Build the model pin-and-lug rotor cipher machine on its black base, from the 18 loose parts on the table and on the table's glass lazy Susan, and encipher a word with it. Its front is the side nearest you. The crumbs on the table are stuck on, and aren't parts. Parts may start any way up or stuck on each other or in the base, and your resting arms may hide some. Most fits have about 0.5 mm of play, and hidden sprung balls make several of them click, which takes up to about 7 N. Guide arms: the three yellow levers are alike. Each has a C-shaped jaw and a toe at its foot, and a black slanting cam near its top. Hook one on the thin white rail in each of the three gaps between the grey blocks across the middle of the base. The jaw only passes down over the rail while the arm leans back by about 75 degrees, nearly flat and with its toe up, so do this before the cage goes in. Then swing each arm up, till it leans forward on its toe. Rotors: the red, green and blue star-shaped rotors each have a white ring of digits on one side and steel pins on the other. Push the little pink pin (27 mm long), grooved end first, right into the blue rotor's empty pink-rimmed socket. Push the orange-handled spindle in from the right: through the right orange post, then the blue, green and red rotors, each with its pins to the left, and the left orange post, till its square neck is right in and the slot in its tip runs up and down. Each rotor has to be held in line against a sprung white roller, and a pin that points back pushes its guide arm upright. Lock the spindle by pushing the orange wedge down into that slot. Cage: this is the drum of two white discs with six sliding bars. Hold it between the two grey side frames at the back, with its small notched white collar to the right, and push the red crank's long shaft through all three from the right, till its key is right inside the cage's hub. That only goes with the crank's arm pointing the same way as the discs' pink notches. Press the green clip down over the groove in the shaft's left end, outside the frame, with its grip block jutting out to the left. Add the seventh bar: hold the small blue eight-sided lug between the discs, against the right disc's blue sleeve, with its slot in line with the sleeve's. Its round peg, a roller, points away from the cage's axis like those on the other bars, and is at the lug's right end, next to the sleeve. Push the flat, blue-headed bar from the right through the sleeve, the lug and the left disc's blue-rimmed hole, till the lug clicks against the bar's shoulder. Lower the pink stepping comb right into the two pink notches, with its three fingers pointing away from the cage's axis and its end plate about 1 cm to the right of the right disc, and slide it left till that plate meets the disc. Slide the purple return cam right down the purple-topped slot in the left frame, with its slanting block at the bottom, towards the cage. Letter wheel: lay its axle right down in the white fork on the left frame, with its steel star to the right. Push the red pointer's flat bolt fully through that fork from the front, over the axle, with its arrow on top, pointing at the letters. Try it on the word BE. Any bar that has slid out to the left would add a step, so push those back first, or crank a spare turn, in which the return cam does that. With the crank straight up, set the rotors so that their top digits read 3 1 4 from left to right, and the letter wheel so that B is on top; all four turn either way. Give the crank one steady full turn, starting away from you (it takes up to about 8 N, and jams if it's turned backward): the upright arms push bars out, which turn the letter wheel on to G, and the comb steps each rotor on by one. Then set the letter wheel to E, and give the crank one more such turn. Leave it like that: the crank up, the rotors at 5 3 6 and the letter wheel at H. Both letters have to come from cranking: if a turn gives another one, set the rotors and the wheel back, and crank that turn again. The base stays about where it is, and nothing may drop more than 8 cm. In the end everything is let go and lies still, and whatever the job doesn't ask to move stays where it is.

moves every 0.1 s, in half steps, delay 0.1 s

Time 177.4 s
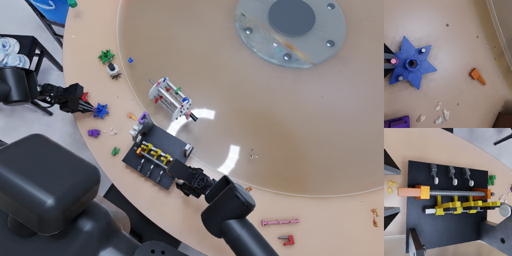C573 R495720273457587525549500587043e555637192 L390747348548588503507500400006e321636306

L511486508
hold
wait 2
L496498497
L491498496499500503495
L490498498
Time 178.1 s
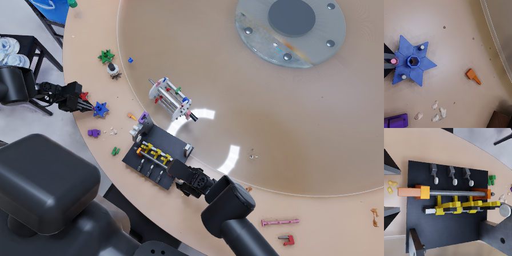C573 R495720273457587525549500587043e555637192 L389746348547588503507500400006e320636304

L496498500
hold
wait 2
L500504500
L499506503
L499506503
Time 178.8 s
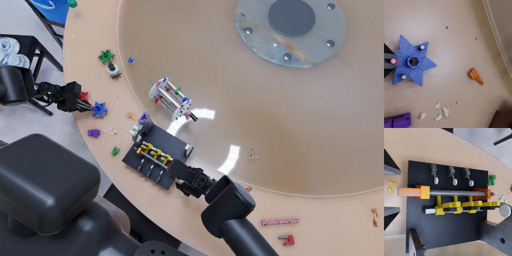C573 R495720273457587525549500587043e555637192 L389746348547588503507500400006e320636304

hold
hold
hold
L500504500
L500506500
L500508500
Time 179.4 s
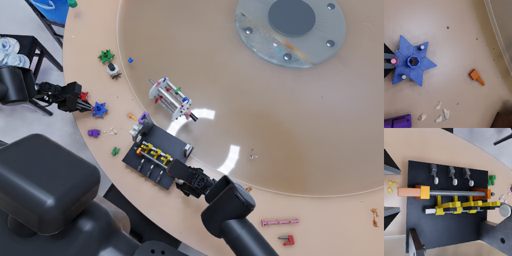C573 R495720273457587525549500587043e555637192 L389747348547588503507500400006e321636305

L500510500
L500510500
L499510498
L499508498
L499508498
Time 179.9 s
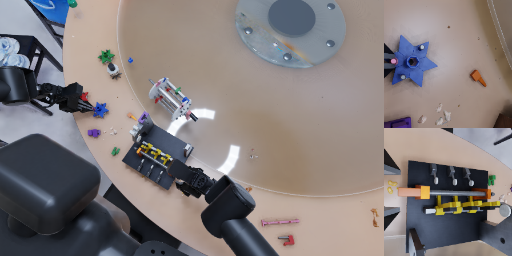C573 R495720273457587525549500587043e555637192 L389748349547588503507500400006e322636307

L497510499
L494512497
L490512494
L486514491500500504495
L484514490499500507495
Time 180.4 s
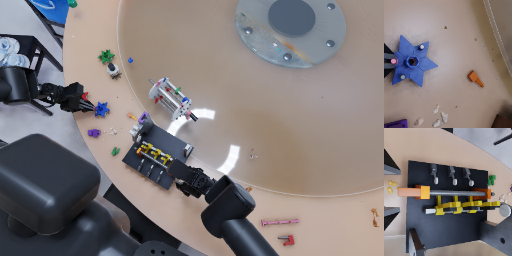C573 R495720273457587525549500587043e555637192 L391749349549587504506501400006e322636308

L483516489497500508495
L480516488497498506495
L479518486497498506495
L479518486497498506495
L479518486497500506495
L479518486497500506495
L479518486497500506495
L479518486497500506495
L479518486497498506495
L479518486497498506495
L479518486497500506495
